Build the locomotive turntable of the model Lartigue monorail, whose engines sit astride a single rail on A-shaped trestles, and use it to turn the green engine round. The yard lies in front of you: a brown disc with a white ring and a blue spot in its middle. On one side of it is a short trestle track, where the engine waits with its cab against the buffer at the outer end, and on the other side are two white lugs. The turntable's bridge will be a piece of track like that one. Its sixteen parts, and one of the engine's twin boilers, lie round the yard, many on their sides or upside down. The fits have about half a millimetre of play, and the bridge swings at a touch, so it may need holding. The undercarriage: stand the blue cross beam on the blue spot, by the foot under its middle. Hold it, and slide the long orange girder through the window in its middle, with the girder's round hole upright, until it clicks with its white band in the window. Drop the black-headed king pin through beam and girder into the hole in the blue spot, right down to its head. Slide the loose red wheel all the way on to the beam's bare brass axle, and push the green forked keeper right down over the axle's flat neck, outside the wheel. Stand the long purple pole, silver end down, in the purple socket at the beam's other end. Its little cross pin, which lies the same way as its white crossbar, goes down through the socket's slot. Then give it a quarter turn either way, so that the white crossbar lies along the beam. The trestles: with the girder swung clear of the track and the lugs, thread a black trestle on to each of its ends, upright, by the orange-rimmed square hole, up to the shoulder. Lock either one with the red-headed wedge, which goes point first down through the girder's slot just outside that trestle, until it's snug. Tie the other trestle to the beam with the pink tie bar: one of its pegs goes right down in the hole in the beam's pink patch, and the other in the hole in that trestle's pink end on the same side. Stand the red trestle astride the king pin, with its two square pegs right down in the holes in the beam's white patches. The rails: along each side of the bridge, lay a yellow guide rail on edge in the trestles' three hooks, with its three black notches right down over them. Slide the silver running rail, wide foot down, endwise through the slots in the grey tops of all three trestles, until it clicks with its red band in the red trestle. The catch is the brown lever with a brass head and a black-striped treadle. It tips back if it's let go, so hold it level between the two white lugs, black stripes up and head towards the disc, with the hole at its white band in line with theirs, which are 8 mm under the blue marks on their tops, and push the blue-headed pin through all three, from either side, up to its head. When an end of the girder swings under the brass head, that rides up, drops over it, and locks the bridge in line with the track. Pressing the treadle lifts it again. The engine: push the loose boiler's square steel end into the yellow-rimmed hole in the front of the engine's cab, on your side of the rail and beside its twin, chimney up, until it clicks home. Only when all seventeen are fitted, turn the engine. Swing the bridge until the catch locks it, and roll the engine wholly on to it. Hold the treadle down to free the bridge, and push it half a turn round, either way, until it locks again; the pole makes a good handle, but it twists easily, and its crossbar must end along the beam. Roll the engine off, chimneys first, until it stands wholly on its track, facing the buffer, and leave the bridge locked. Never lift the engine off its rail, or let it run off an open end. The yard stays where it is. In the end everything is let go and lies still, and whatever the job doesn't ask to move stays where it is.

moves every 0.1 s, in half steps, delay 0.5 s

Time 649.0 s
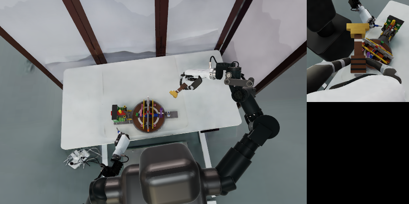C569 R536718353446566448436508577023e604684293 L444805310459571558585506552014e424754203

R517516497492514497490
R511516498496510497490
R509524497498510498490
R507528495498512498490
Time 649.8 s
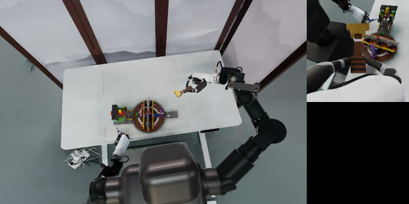C569 R543724353438563454457521588023e608681288 L444805310459571558585506552013e424754203

R505524497500506500490
R503530496500506500490
R501534494500506498490
R501532494500506498490
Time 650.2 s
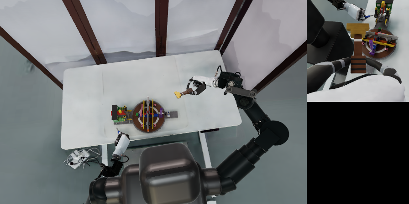C569 R545730353436565458464523591023e610681286 L444805310459571558585506552013e424754203

R501532492500506498490
R503534494501508496490
R503534494501506496490
R503528494500504498490
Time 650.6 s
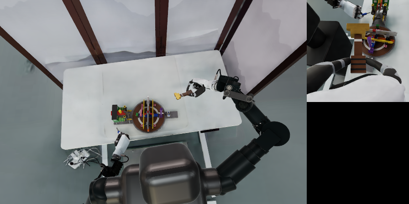C569 R545735352435565462469522592023e611682286 L444805310459571558585506552013e424754203

R501528494500504500490
R499530496502504500490
R497534493502504498490
R497534493502504498490
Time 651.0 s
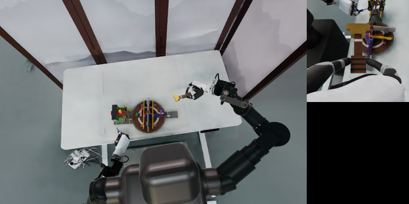C569 R544741352434567466473521594023e612684285 L444805310459571558585506552013e424754203

R497534493502504498490
R497534493502504498490
R495534491
R493528491502502500490
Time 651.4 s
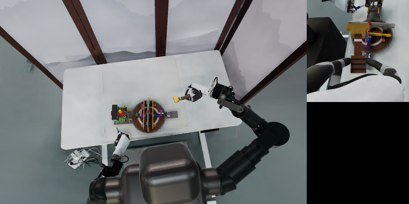C569 R544746351434568469476520595023e613685285 L444805310459571558585506552013e424754203

R493528493
R493532493502502500490
R493534493502502498490
R491534490502502498490
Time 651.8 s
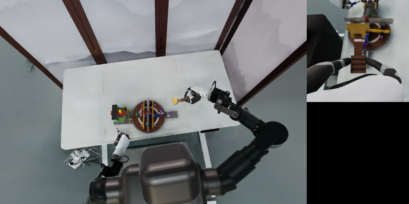C569 R544752351433570473480517596023e613687285 L444805310459571558585506552013e424754203

R491534492
R491534490502502500490
R491534490
R491530490502500500490
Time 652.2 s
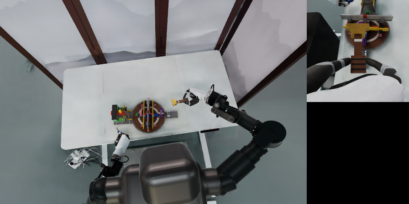C569 R543757350433570477482515597023e613689286 L444805310459571558585506552013e424754203

R491528492502502498490
R491530492502502500490
R489534490502502500490
R491536490
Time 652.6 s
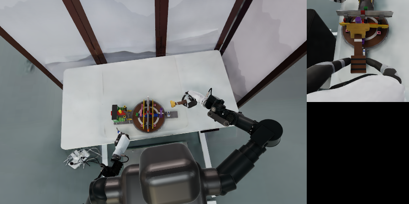C569 R541763350432571480484512598023e612691288 L444805310459571558585506552013e424754203

R490534488502500500490
R491534492504502501490
R489534490
R489530490500500500490
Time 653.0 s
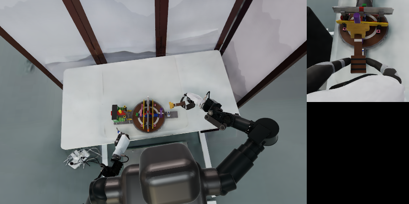C569 R540768349432572484486509599023e611694290 L444805310459571558585506552013e424754203

R491528492502502500490
R491530492
R489534490502502500490
R489532494
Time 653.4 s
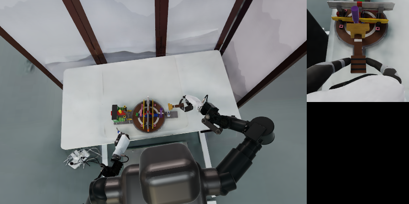C569 R538774348432572487488507599023e610697292 L444805310459571558585506552013e424754203

R489534490502502500490
R489532492
R489532490500502500490
R493522495
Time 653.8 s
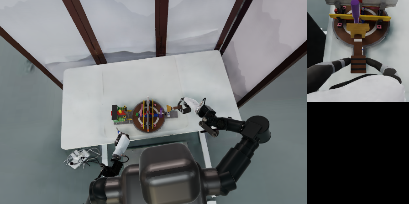C569 R537779348431572489489505599023e608701294 L444805310459571558585506552013e424754203

R493522493e503530496
R495522495502502500490e503534494
R500530490
R497524491
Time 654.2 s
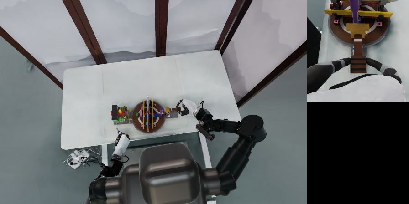C569 R535784347431572492492502600023e606705296 L444805310459571558585506552013e424754203

R495518495
R495516495502500500490e503528492
R494514497e506530491
R502524490
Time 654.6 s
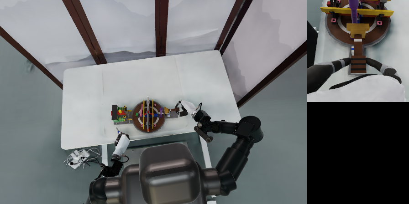C569 R533788346431572494493501600023e606710296 L444805310459571558585506552013e424754203

R499518492498502500490
R496508497
R498508498e506520491
R498510498e508524487
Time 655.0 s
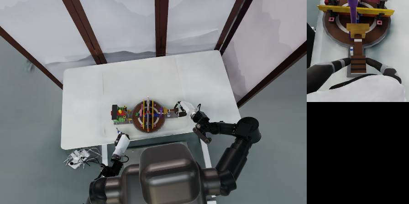C569 R532790347430572496493499600023e605713296 L444805310459571558585506552013e424754203

R506520491
R503516494
R498510498
R496510497
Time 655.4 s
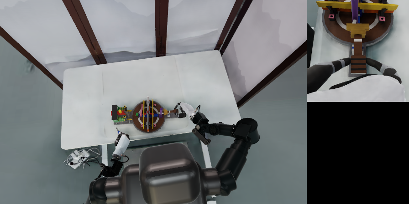C569 R532792346430572496494500600023e605716295 L444805310459571558585506552013e424754203

R497510495e504522488
R497510495e506524487
R504520490
R499514494
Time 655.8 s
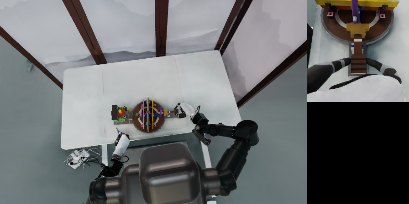C569 R532794346431572496494500600023e606719293 L444805310459571558585506552013e424754203

R496506497
R496504497
hold
hold
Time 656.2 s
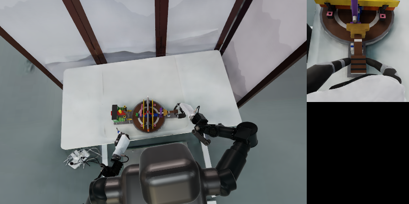C569 R532795346430572496494500600023e606722292 L444805310459571558585506552013e424754203

R498504498502500502490
R498508498503500505490
R499510496501502506490
R501510496501502506490
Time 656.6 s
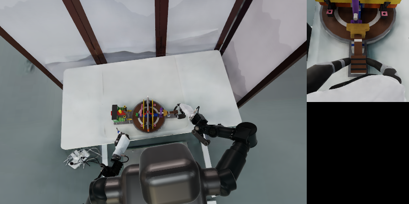C569 R532796346431572496494501600023e606723292 L444805310459571558585506552013e424754203

R500508498e507524483
R500508498e505524483
R503516492
R501510496
hold
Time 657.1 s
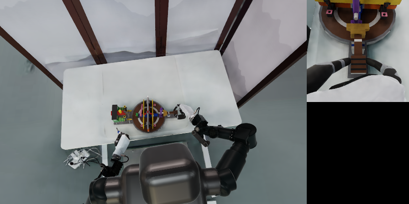C569 R532797345428570497495499600023e606725291 L444805310459571558585506552013e424754203

R500502500
Re504514488
R500502502e502516486
R503510494
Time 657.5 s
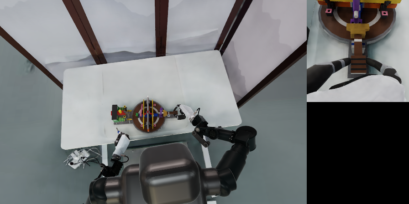C569 R532799345428569497495499600023e607728289 L444805310459571558585506552013e424754203

R501506496
R501506496
R501508496
R501508496
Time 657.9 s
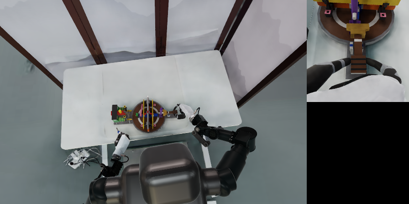C569 R531798346427569498495498600023e607729288 L444805310459571558585506552013e424754203

R501508496e502512490
R501508496e502512490
R503508494
R503506494
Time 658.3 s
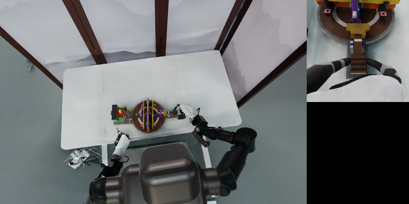C569 R532799346427569498495498600023e607730287 L444805310459571558585506552013e424754203

R503506494
R503506494
R503506494
R503506496
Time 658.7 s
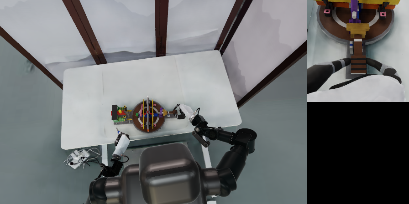C569 R531799346427568498495497600023e607731287 L444805310459571558585506552013e424754203

R503506496
R503506496
R503506496
R503506496
R503506496
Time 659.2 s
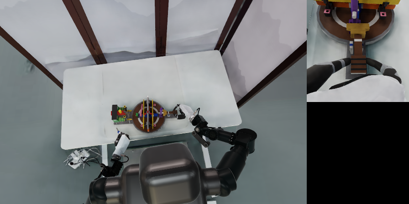C569 R531799346427568498495497600023e608731287 L444805310459571558585506552013e424754203

R503500496
R503492496
R502494498
R502494502
R501494504
R501494504
R501494504
R501494504
R499494504
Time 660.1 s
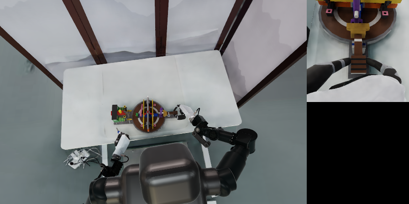C569 R532799345428569497495499600023e608731286 L444805310459571558585506552013e424754203

R499494504
R499496504
hold
hold
hold
